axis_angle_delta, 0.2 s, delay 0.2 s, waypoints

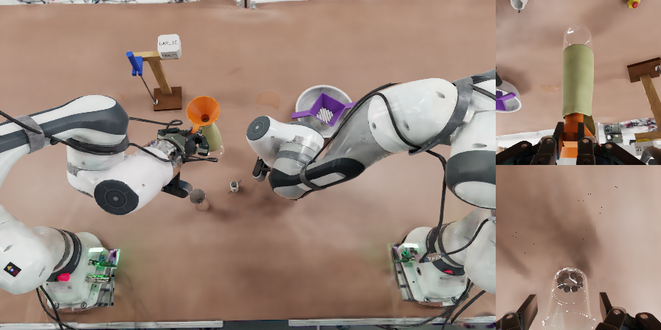R 205 -168 39, -16 -44 -88, 94 -34 0, 69. L 282 146 284, 66 -24 -72, 33 94 0, 16. Camera -82 9 1055, 33 0 -94, -1 -100 -1

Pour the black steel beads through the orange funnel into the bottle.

right position: 0.0 0.1 0.0; rotation: -0.65 -0.67 0.34 0.3; gripper: 6.9
left position: 0.1 0.2 0.5; rotation: -0.03 -1.00 0.07 1.0; gripper: 0.0
